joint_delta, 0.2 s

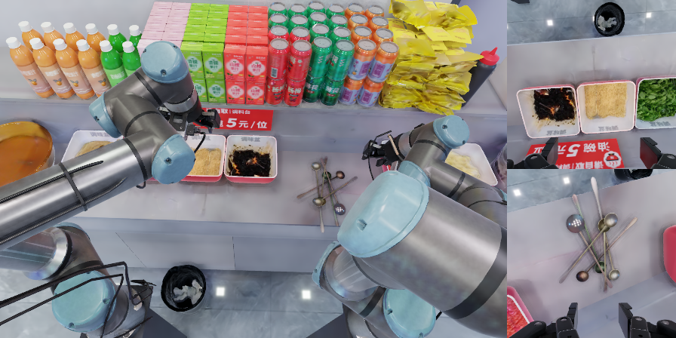R joints 54 -101 137 -138 -67 -16, 454 -382 254, 39 20 -90, 23 92 31, 48. L joints 41 -106 115 -112 -76 -42, 430 159 404, 33 -1 -94, 8 100 2, 87. Camera -132 1 1052, 56 -1 -83, 2 -100 3

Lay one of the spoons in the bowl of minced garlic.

R520550481495478551472
